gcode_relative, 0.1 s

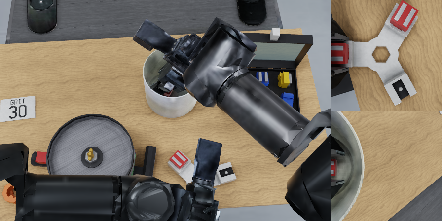R 549 -33 62, 23 39 -89, 86 -50 0, 37. L 247 -84 33, 16 -5 -99, -30 -96 0, 40. Camera 121 -14 895, 39 -3 -92, -7 -100 0

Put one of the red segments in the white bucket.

T1 G91 G1 X0.0 Y0.0 Z0.0 A0.0 B0.0 C0.0 S40.1
T2 G91 G1 X0.0 Y0.0 Z0.0 A0.0 B0.0 C0.0 S0.5
